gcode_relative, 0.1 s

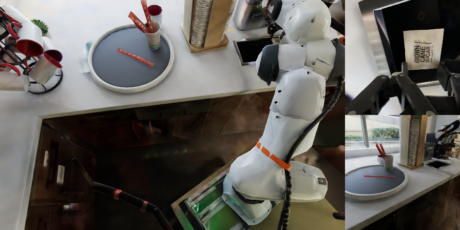R 480 -628 63, -2 -12 -99, 66 75 -10, 45. Camera 115 271 817, 35 -22 -91, -55 -84 -1

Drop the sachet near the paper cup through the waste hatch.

G91 G1 X-0.2 Y-0.7 Z0.3 A0.0 B0.0 C0.0 S34.4
